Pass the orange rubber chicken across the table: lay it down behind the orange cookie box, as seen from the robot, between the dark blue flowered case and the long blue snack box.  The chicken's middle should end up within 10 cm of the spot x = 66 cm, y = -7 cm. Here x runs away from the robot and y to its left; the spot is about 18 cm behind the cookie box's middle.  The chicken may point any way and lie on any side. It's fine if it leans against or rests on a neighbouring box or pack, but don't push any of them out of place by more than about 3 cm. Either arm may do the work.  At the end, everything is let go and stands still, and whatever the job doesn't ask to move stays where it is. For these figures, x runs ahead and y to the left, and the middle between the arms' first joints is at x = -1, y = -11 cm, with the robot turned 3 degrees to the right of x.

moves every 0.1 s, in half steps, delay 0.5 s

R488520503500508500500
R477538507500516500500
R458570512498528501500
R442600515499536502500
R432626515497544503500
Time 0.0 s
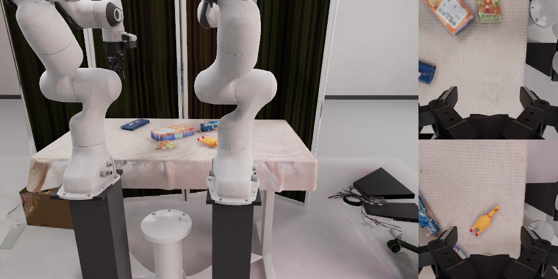C520 R528552573501600502498502400085e524469453 L407553578500600500494500400085e399469459

R428640516495550504500
R430648516494554502500
R432650517494554502500
R438654516495554504500
R446656513495556504500
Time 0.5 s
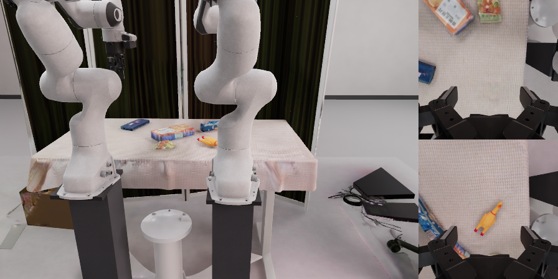C520 R522561575502600503483504401085e522467458 L407553578500600500494500400085e399469459

R461646509495552504500
R473636508495546504500
R485610504495538504500
R492588502495530504500
R498558501496520501500
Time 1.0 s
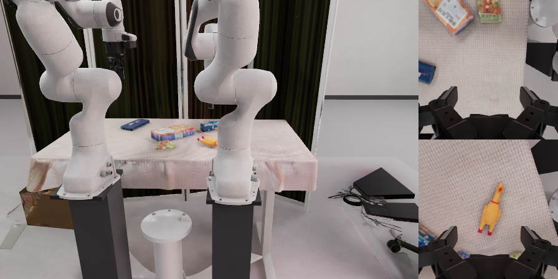C520 R509586578502600503453503412085e520462476 L407553578500600500494500400085e399469459

R499534502498510501500
R499518504
R499510504
R499508504
R501508502
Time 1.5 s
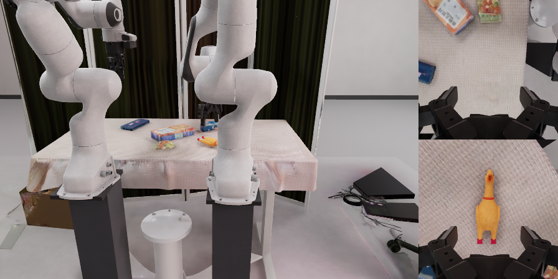C520 R506604579500600500434500425085e519461495 L407553578500600500494500400085e399469459

R501508502
R501508502
R501508502
R501508502
R501508502
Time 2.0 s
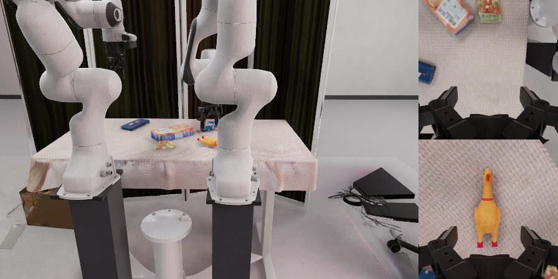C520 R506606579500600500433500425085e520461499 L407553578500600500494500400085e399469459

R498506501
hold
hold
hold
hold
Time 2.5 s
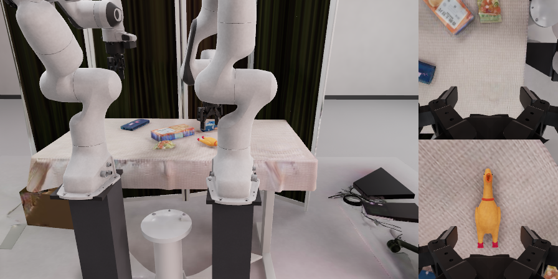C520 R506606579500600500433500426085e520461499 L407553578500600500494500400085e399469459

hold
R502520501
R502540501
R502564499
R499582496
R498584494
R496576495
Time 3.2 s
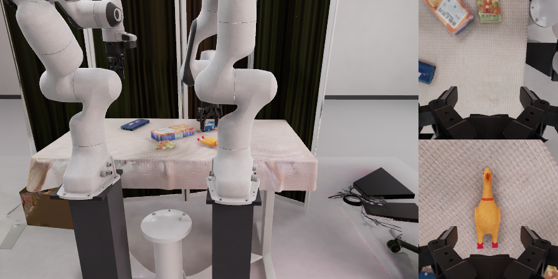C520 R506607580500600500433500426085e520462502 L407553578500600500494500400085e399469459

R499558498
R503542503
R504524505498502501460
R504512505500502500460
R502504506500500500460
